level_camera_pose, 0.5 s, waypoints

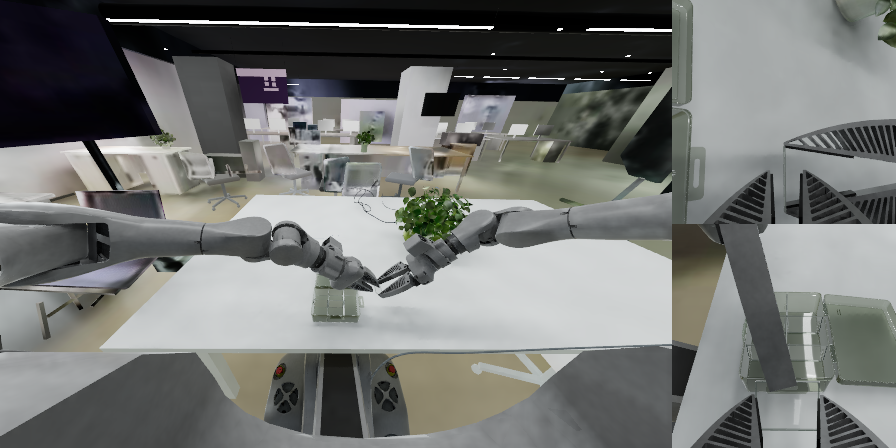R 160 487 431, -71 71 1, 1 0 100, 44. L 127 472 425, 69 68 25, 70 -71 -1, 20. Base. Camera 601, 1 50 87, 100 -2 0
R540622358429571501501500600044 L532618356569568525570429499020 B500500500

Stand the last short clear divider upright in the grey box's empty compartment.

R540622358429571501501500600041 L534621357569568525571429499000
